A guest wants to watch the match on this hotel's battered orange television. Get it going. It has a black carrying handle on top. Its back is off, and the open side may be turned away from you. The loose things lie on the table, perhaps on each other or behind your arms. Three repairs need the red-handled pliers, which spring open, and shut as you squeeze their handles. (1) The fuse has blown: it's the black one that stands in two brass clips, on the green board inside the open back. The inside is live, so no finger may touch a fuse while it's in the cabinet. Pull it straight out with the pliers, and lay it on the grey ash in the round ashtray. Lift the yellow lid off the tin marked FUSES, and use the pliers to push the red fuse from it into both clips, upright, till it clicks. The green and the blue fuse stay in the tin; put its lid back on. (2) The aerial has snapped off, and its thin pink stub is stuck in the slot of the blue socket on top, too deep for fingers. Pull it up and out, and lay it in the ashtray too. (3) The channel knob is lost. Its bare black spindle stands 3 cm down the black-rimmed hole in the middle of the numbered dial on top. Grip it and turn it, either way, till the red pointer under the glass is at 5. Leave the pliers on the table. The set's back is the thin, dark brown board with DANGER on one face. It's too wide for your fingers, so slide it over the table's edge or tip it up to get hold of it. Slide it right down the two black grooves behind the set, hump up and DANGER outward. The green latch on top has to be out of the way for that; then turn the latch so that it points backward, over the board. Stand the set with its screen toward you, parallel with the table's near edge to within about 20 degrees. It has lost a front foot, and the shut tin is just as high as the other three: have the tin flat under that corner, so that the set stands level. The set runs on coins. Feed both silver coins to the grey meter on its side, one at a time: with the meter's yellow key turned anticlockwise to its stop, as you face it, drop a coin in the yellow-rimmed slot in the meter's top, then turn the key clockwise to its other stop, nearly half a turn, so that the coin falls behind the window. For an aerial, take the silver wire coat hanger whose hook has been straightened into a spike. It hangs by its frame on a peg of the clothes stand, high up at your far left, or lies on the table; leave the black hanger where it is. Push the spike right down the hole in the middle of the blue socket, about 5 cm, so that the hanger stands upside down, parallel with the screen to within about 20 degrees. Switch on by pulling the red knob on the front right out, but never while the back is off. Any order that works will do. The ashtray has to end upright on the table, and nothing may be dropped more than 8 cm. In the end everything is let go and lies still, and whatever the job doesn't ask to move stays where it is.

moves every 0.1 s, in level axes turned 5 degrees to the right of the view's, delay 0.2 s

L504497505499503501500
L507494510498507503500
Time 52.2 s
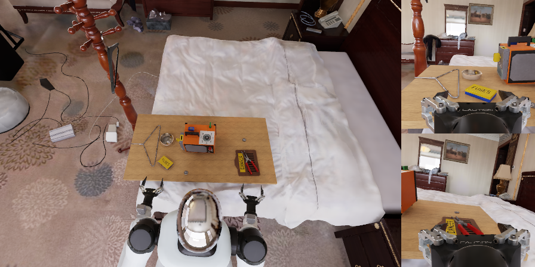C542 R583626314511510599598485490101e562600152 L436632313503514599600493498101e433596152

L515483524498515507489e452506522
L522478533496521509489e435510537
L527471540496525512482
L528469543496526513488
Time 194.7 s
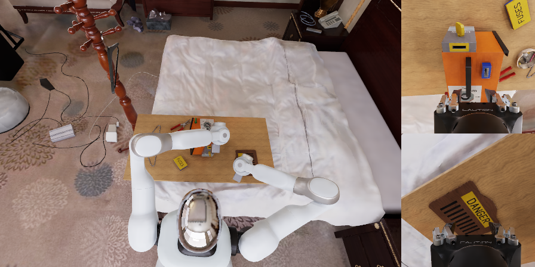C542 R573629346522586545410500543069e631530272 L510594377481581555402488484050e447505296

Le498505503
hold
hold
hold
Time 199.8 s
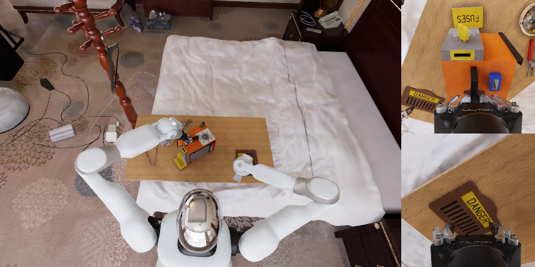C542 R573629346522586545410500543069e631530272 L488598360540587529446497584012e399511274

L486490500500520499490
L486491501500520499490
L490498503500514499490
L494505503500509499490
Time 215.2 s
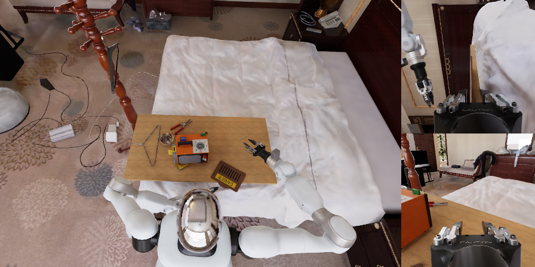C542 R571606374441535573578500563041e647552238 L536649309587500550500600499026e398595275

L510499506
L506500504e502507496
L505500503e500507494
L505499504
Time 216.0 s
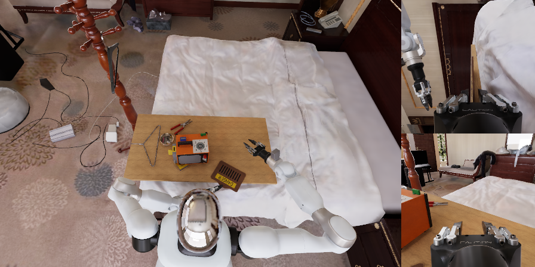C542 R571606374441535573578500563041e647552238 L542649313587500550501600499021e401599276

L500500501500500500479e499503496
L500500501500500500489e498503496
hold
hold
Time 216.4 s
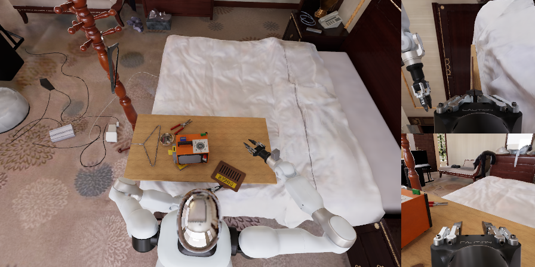C542 R571606374441535573578500563041e647552238 L543649313587500549501600499004e402599276

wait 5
L500496500
L500491500
L500479500
L501470500
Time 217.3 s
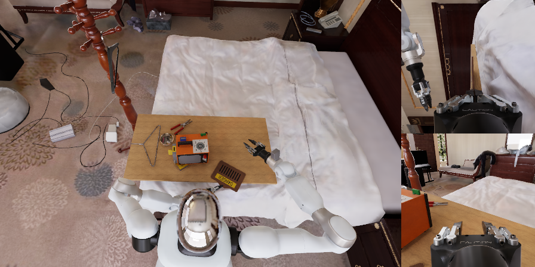C542 R571606374441535573578500563041e647552238 L543648313587500550500600499004e400598275

L498456499497504500496e479478494
L495448498493508502496e471466491
L490436503491510502496
L488432502487512503496
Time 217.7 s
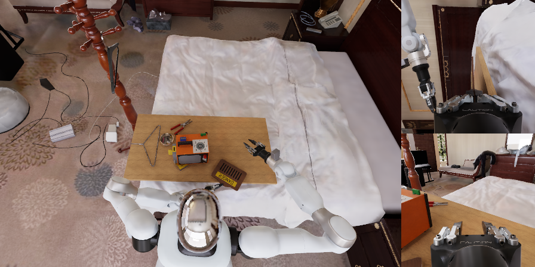C542 R571606374441535573578500563041e647552238 L541634313589506544497600493004e393589273

L485431507488510503496
L485431509490507503496
L483435514490503503496e482471479
L482436518490501502496e486478481
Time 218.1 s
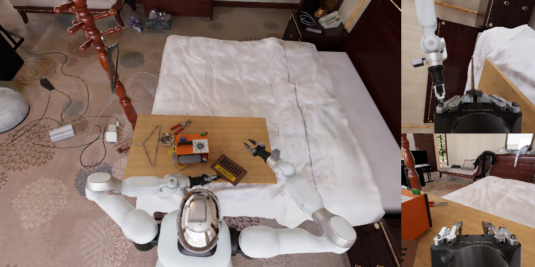C542 R571606374441535573578500563041e647552238 L535610315594519528488596473004e382570268

L480439524490497501496
L478442529490494502496
L476448534489491502496
L474450539488489501496
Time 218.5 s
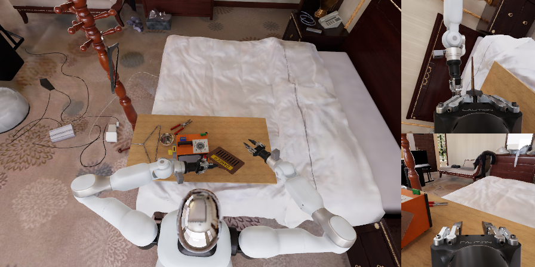C542 R571606374441535573578500563041e647552238 L527587324592528527486588455004e377560262

L472457541485488501496e501492502
L470460545483487501496e503494507
L469465548481486501496
L468468550479486502496
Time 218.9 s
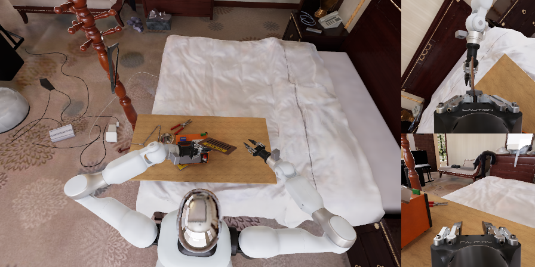C542 R571606374441535573578500563041e647552238 L515570340586538534494574433004e378553263

L468474549477487504496
L468478550476487504496
L468483548475488505496
L468488546474490507496
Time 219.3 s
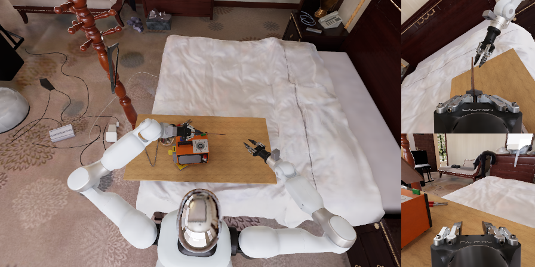C542 R571606374441535573578500563041e647552238 L502561359576556533505546411004e384545272

L470490544474491508496
L469493544474491508496
L477506532482493506496
L484518523489494504496
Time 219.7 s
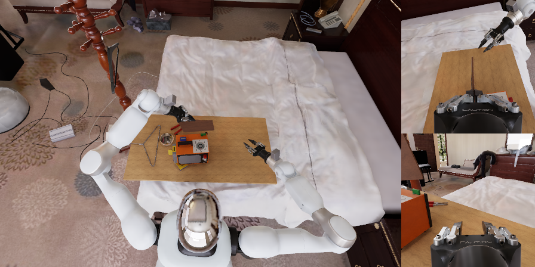C542 R571606374441535573578500563041e647552238 L489559373566574514511509401004e397534285

L493519508494497502496e509489503
L499514502e502489497
L498506500
L500503499
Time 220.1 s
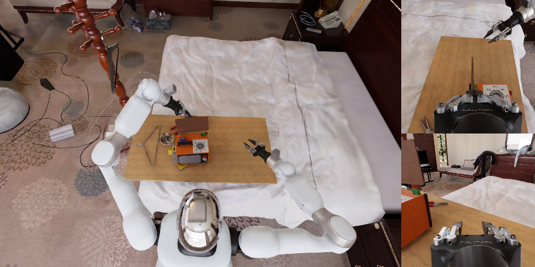C542 R571606374441535573578500563041e647552238 L486565379563577511517500401004e405528290

hold
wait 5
L500504501
L500509503
L500512502
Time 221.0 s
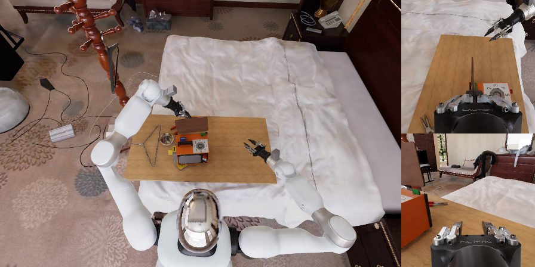C542 R571606374441535573578500563041e647552238 L485565379562577511517500401004e404527290

L500511500e501492497
L500507498e500487495
L497505497
L496502496
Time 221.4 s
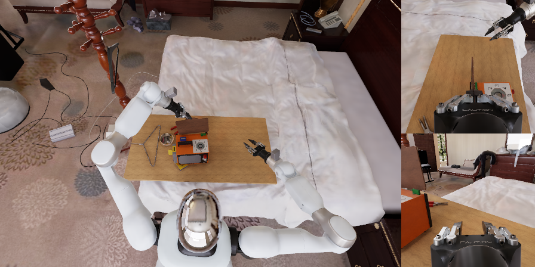C542 R571606374441535573578500563041e647552238 L486569380563577511517500401004e404527289

L493501497
L494502499499500501496e501489496
L497505499499500502496e505485497
L500508501500500504496
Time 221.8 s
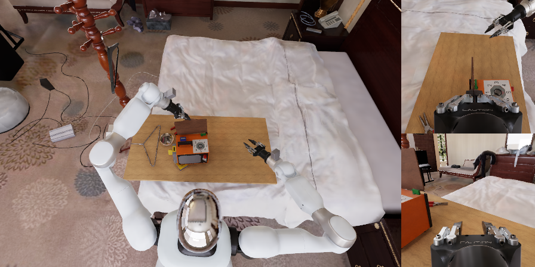C542 R571606374441535573578500563041e647552238 L484570378563577510517500401004e404524288

L502509501500500504496
L505509500499500503496
L504508501499500503496
L503508501e509488500
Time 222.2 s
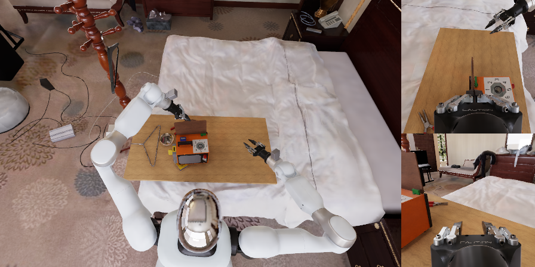C542 R571606374441535573578500563041e647552238 L485573379559580510517500401004e406520288

L502507501500500502496e509487499
L500507501500500503496
L503508500500501503496
L502506500
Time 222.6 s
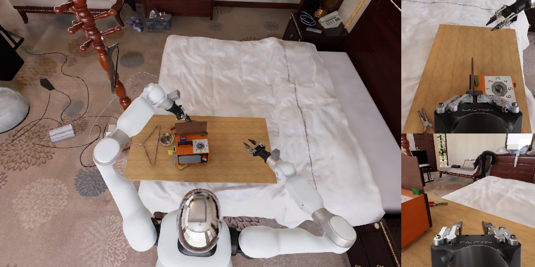C542 R571606374441535573578500563041e647552238 L486575379557582510517500401004e408518288

L501503500
Le504494499
Le504494499
hold
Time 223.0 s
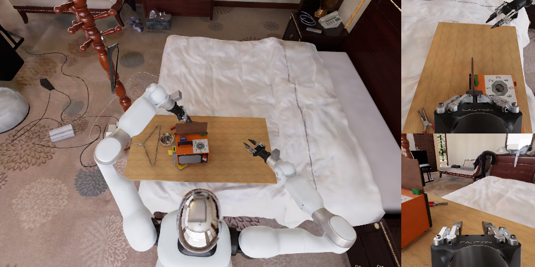C542 R571606374441535573578500563041e647552238 L486577379556583509517500401004e409517288

hold
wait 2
L500513500
L499526500
L499534500
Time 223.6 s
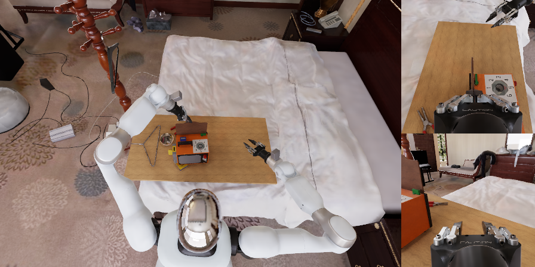C542 R571606374441535573578500563041e647552238 L486578379555583510516501401004e410517289

L499533499
L499533499
L499533499
L499533499
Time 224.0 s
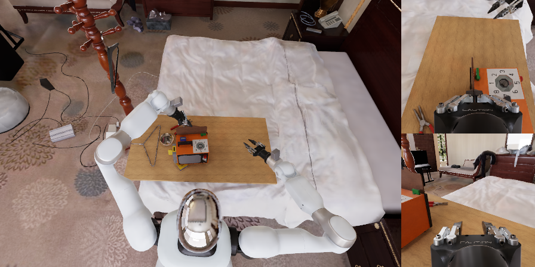C542 R571606374441535573578500563041e647552238 L486591379555583510516501401004e408522290

L500533499
L500525499
L499517499
L499512500
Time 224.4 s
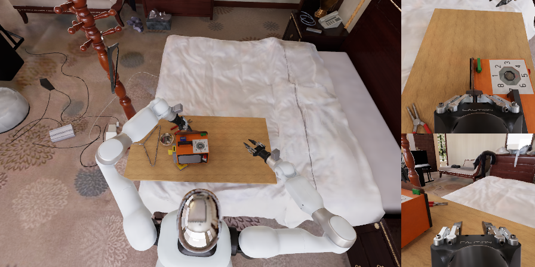C542 R571606374441535573578500563041e647552238 L486603379555583509516500401004e407526291

L499513500
L499508500
L499504500
L499504499
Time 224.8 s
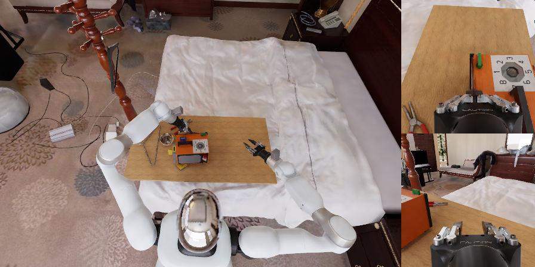C542 R571606374441535573578500563041e647552238 L486606379556583509516500401004e406528291

L499504499
L500503500
L500503500
L500503500
L500503500
L500503500
L500503499
L500503499
L500503499
L500503499
L500502499500500500514
L500502500500500500508
L500500499499500500517
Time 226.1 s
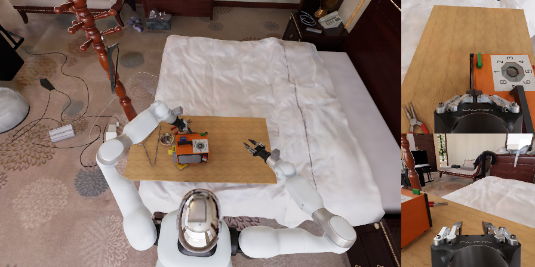C542 R571606374441535573578500563041e647552238 L486607380556583510517501401006e406528291

L500498500500500500512
L500484500500500500508
L500470500
L517468499501500502489
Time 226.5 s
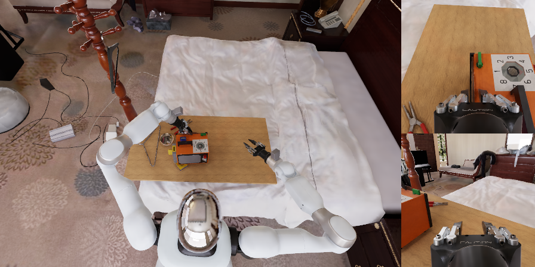C542 R571606374441535573578500563041e647552238 L486606379555583509517499401023e407527292

L533475496500500504489
L548487489499502505480
L550495490499501506486
L538499491499501504494
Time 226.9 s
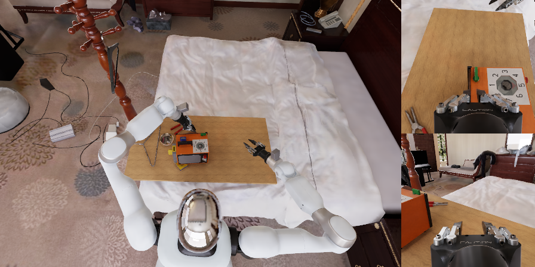C542 R571606374441535573578500563041e647552238 L496597378550586509518500402005e413522293

L525498494500501502500
L509498499e511488500
L505497499e508488498
L497498501
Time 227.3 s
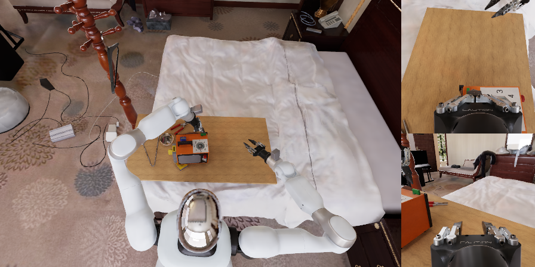C542 R571606374441535573578500563041e647552238 L508597375547588508517500401000e420519296

L499498500
L500497500
L500498500
L500498500
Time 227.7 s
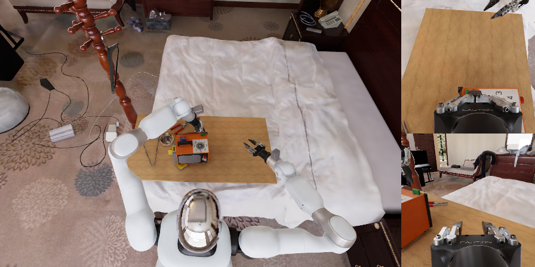C542 R571606374441535573578500563041e647552238 L508597375546588508517500401000e422517296

L500498500
L500498500
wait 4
L503512500
L505524500
L504525500
L502517502e509500504
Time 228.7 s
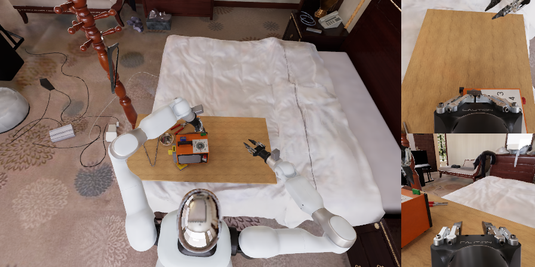C542 R571606374441535573578500563041e647552238 L508601376547588509517501401000e422517296

L500508509e514495504
L496504513
L493500513
L490501512
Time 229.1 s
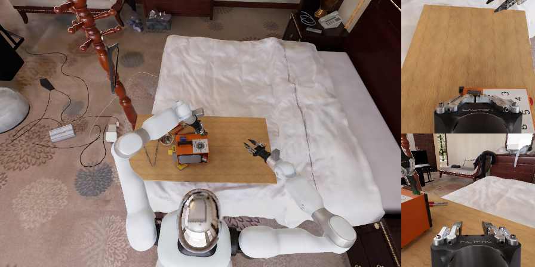C542 R571606374441535573578500563041e647552238 L509605378547588508516500401000e425519298

L488502511
L488503511
L492503507
L496503503e505498501
